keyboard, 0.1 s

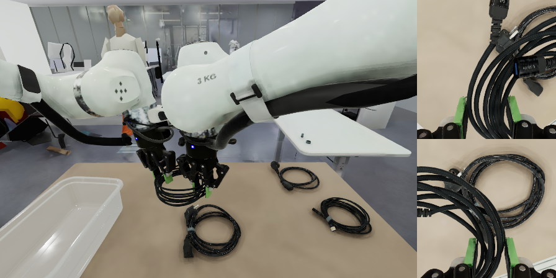R -16 344 405, 0 100 0, 90 0 -44, 27. L -134 352 469, 20 98 -6, 81 -20 -55, 39. Camera 507, 0 43 90, 100 0 0

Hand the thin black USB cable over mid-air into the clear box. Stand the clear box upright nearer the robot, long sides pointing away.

R> r1 z16 L> x39
